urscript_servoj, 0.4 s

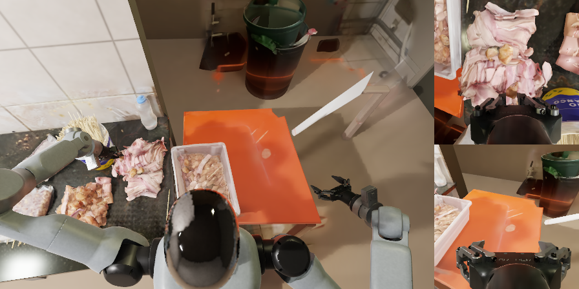R joints -143 47 111 121 55 -32 -50, 298 -459 237, 74 33 -59, 38 -92 -3, 102. L joints 90 39 -19 -101 24 -33 8, 480 414 151, 32 -18 -93, -26 93 -27, 21. Camera -91 -23 1201, 51 -1 -86, -3 -100 0
servoj([-2.4977, 0.8249, 1.9293, 2.1086, 0.9537, -0.5619, -0.8672]) # right
rq_move(0) # right
servoj([1.5735, 0.6799, -0.3386, -1.7607, 0.4247, -0.5694, 0.1441]) # left
rq_move(201) # left

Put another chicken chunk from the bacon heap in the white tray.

servoj([1.5481, 0.7451, -0.3564, -1.7928, 0.3301, -0.5904, 0.1967]) # left
rq_move(211) # left
